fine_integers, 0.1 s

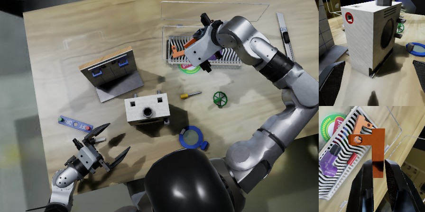R 333 -214 152, 44 21 -87, 84 24 48, 12. L 202 94 90, 24 -96 -15, -97 -25 1, 80. Camera 100 19 931, 15 -8 -99, -46 -89 0
33256,-21356,15231,16846,22793,6552,1236,20247,9384,8960,15159,-11643,12972,8031

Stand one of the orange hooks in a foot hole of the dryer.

34018,-18848,17046,14168,23108,8123,0,20261,9362,8984,15150,-11631,12979,8046
